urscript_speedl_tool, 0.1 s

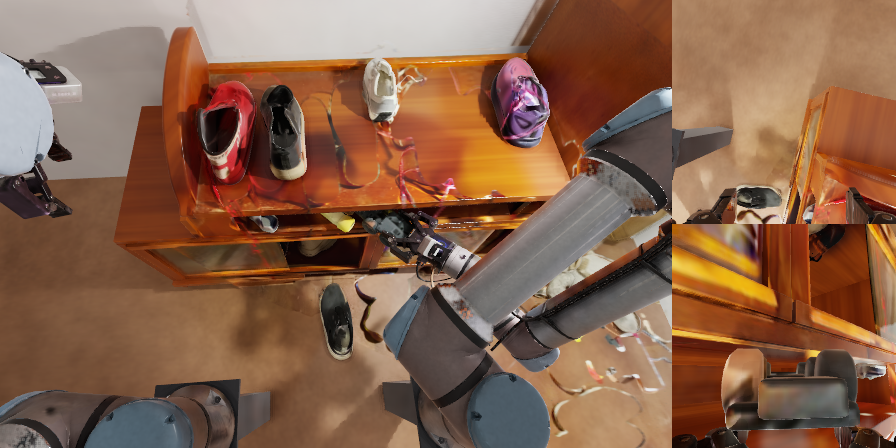R 169 843 385, -75 19 63, -64 0 -77, 72. L -372 429 250, -4 100 -1, -28 0 96, 87. Camera 1420, 2 91 41, 100 -2 0

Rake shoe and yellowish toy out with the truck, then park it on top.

speedl(in_tool([0.000, 0.000, 0.000, 0.00, 0.00, 0.00]), a=5) # right
rq_move(161) # right
speedl(in_tool([0.000, 0.000, 0.000, 0.00, 0.00, 0.00]), a=5) # left
rq_move(0) # left
